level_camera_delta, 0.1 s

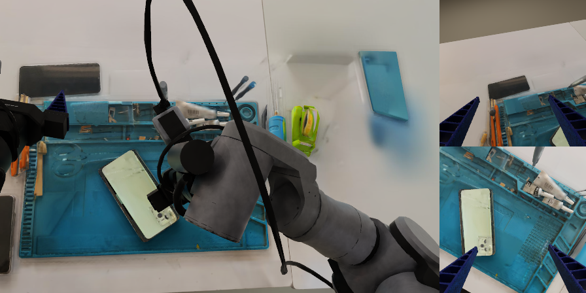R 18 736 170, -20 94 29, 83 0 56, 103. L -232 642 271, 10 57 82, 99 3 -14, 103. Camera 861, 9 96 28, 100 -10 0

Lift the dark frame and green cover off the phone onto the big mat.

R471517483499500500500
